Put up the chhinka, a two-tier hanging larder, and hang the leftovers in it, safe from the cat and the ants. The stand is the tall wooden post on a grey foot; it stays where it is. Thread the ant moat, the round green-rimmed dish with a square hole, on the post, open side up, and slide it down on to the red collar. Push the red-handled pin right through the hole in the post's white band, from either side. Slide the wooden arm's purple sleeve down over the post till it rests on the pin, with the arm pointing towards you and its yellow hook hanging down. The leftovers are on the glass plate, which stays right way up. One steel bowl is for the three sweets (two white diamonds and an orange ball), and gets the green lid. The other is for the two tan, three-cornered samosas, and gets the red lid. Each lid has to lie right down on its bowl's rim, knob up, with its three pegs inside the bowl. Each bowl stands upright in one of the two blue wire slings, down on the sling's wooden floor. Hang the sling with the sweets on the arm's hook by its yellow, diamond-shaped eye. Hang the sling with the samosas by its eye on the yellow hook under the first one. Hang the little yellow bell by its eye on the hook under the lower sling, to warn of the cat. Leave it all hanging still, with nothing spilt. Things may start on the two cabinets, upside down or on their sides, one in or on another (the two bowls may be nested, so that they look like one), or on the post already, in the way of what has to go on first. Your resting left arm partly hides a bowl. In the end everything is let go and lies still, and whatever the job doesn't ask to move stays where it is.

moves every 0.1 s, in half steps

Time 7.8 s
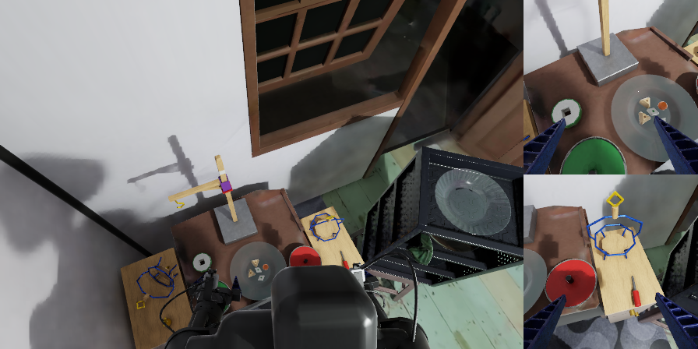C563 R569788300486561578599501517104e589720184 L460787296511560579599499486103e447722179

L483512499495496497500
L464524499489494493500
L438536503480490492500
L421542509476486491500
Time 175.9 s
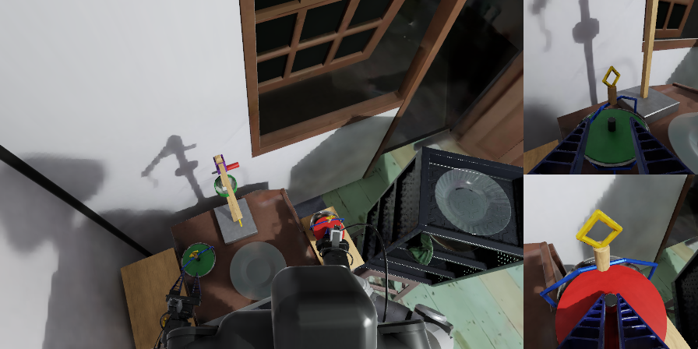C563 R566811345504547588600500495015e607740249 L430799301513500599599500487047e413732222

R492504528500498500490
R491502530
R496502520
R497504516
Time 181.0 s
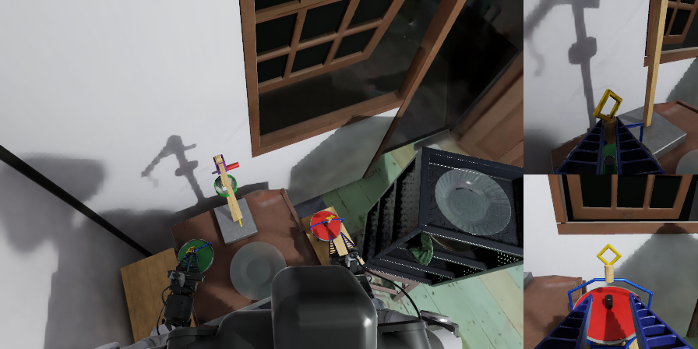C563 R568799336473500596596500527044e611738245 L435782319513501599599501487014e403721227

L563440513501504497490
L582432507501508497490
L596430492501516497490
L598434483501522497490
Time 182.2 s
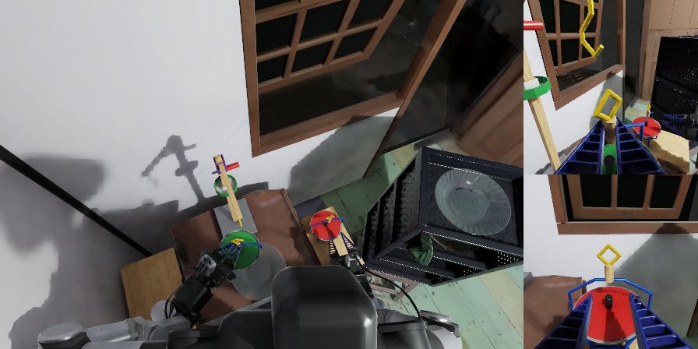C563 R568799336473500596596500527044e611738245 L482735313565502576576499435014e392688237

L542416499504528499490
L532436500504522501490
L516468499501512502490
L506484500
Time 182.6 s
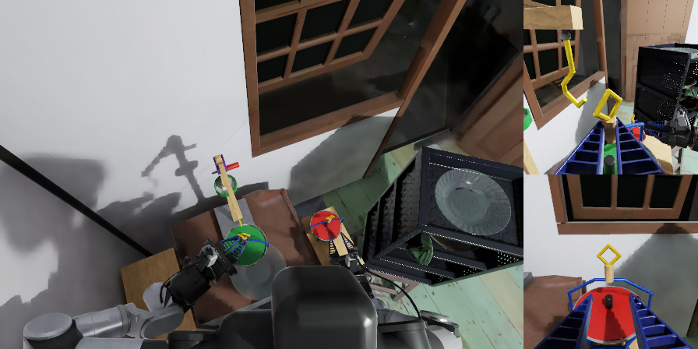C563 R568799336473500596596500527044e611738245 L487725313574501567567500426014e392677241

hold
hold
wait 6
L497498509
L490496520
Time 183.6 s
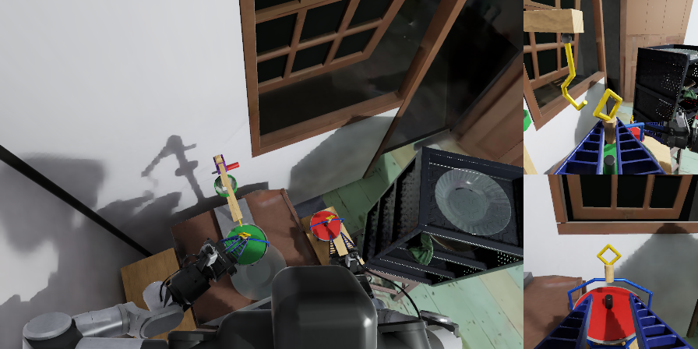C563 R568799336473500596596500527044e611738245 L487724314575501566567499425014e392677241

L485498530
L487502532
L492502521
L493504517
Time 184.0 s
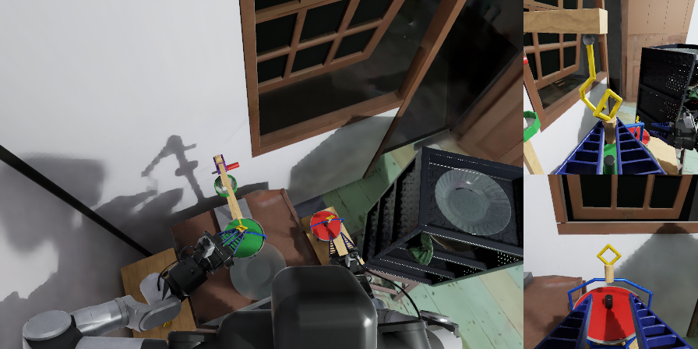C563 R568799336473500596596500527044e611738245 L485724319575501566566500425014e392677242

L493506517
L494506515
L495508510
L496510508
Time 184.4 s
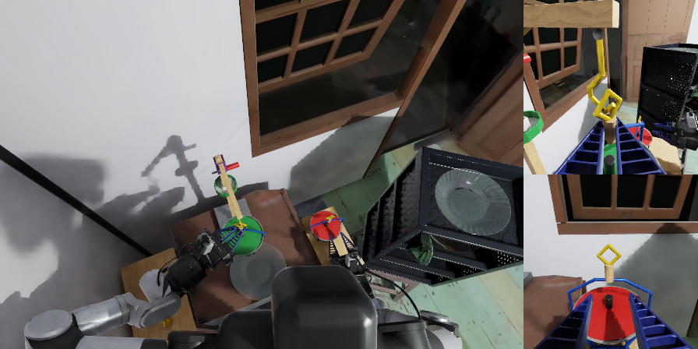C563 R568799336473500596596500527044e611738245 L484725321575501566566500425014e392678243

L496510508
L497512505
L498514501
L498514501
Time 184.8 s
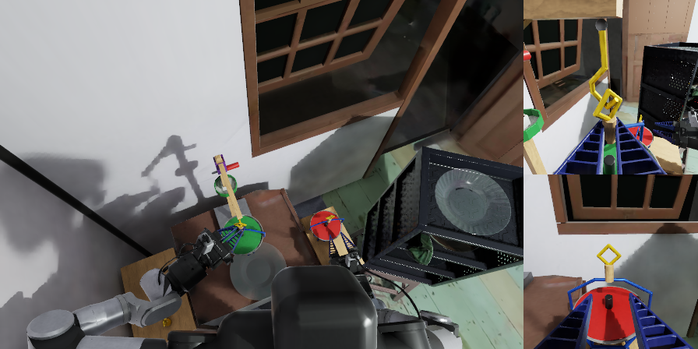C563 R568799336473500596596500527044e611738245 L484727322575501566566500425014e392680243

L498510501
L498508501
L498506501
L498506501
L498504501
L498504501
L498504501
hold
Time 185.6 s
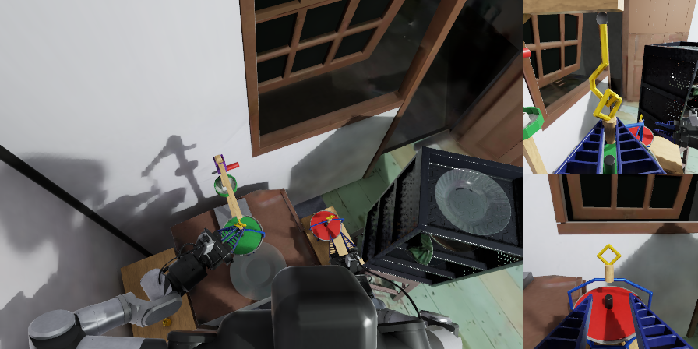C563 R568799336473500596596500527044e611738245 L484728322575501567567500425014e392681243

hold
hold
hold
R495498518500492500500 L500500500500498500528
R491498539501484502500 L500500500502498499528
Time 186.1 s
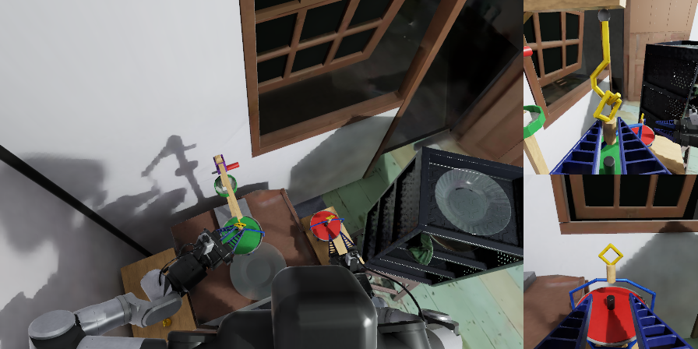C563 R567799338470500595595501530044e611737247 L484728322574501567567500426028e392681242

R489496552502482499506 L483498480501500497521
R487498550501480497506 L462500466
R488498542501484497500 L447510458
R490498533501488497500 L443512455497496503500
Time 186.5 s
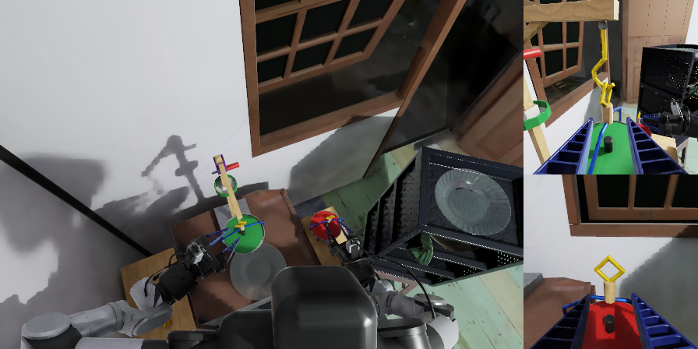C563 R565798347458500591591500542049e610736256 L476727315574500567567500426040e392674241

R488500521500492500500 L453514467497496503500
R489500518500494500500 L457530478493490504500
R489500518500494500500 L448544483492482507500
R489498518502494499500 L446548484490480508500
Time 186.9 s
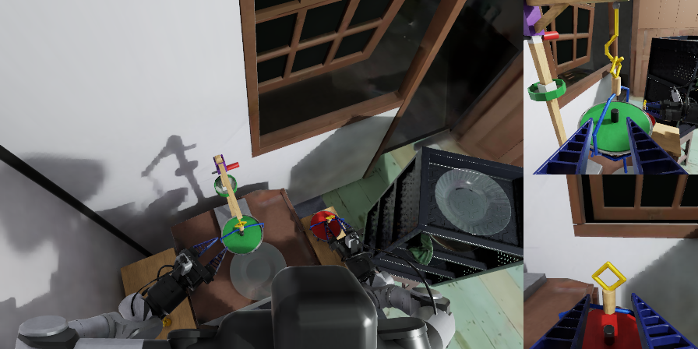C563 R564798351454500589589501546049e609736260 L467733310568505573573499432040e392670239

R491500511502496499460 L450554489490478508500
R495500504500498500460 L453560492489478510500
R496498501500500500464 L456562493488478508500
R496486499500500500483 L458562495488478508500
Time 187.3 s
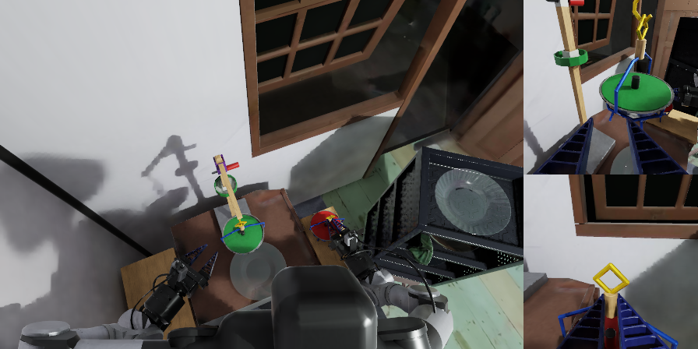C563 R563798352453500588588500547015e608735261 L457745309556514582583499444040e392673237

R495476497500500500486 L460564492488480508500
R493468498503500501486 L460566492488480508500
R491478499503500501486 L473544494491486505500
R491472499 L479544494489488506500
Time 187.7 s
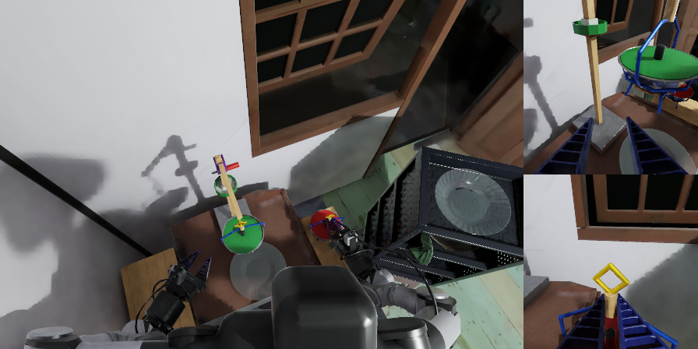C563 R561794351453500588588499547015e613733260 L451756308545523587589498454040e391679235

R493460498 L471560495488486508500
R489452499 L468570492485484507500
R489468499 L477548495491488505500
R491476499 L484546495491490505500
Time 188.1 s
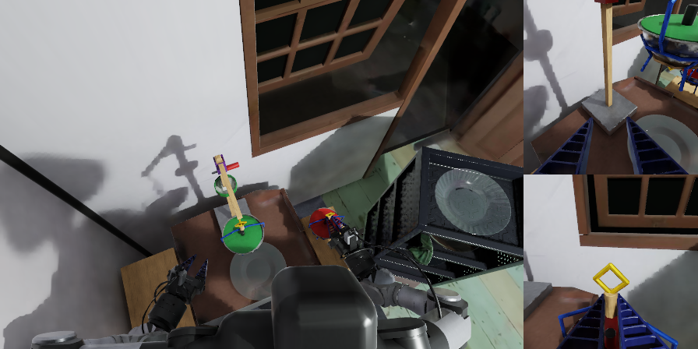C563 R560787351453500588588500547015e617729258 L446767307535531588593499463040e391685233

R495476497 L477564493485488507500
R496472499 L476572491483488506500
R496480499 L485548494491494505500
R496488501 L490546495489496506496
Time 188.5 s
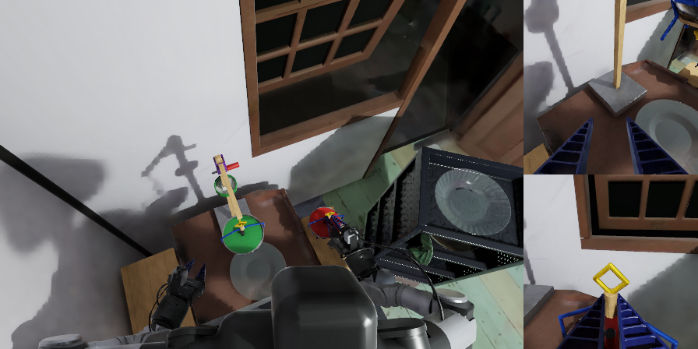C563 R559784350453500588588500547015e619727258 L442779306528541587595499470039e392691232

R499494503 L489564491483494506500
R501496502 L489572491483494506500e506538487
R501496502 L492546494489498506500e505526488
R501496502 L492544488487500506500
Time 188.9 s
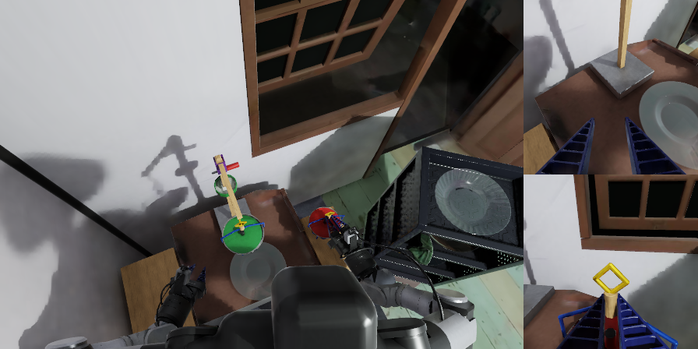C563 R559784350453500588588500547015e620727258 L440791304524551583596499472037e393696230

R501496502 L496562480479500507500
R501496502 L497570478477500507500
L492562469475504508495
L488556456471504509495
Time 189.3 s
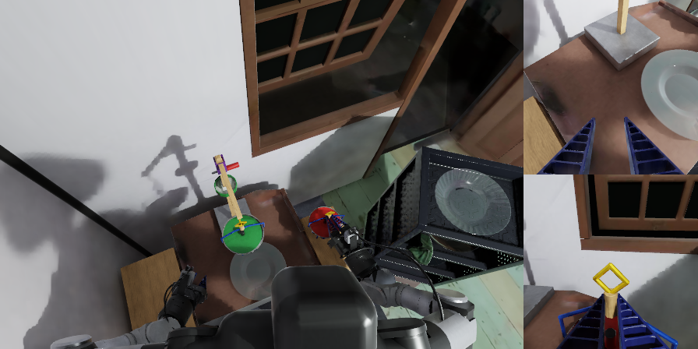C563 R559784350453500588588500547015e620727258 L439804297522566572596499472034e393699232

L488538464477504507500
L483524459479502507500
L470520447475500508500
L472518446477500506500
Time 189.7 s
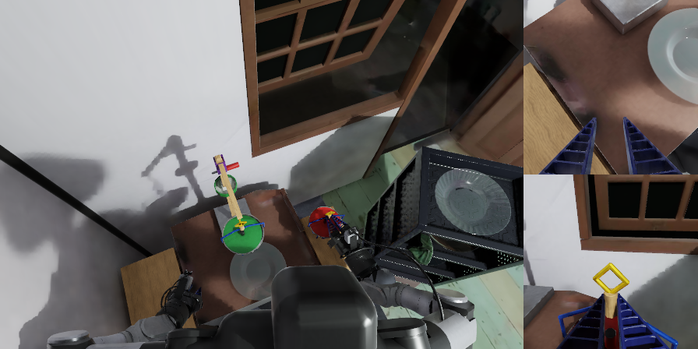C563 R559783350453500588588500547015e620727258 L434810288518579559596499472032e392695234

L467510450479498507500
L459504446479496507500
L457502445478494505500
L473502462487496504500
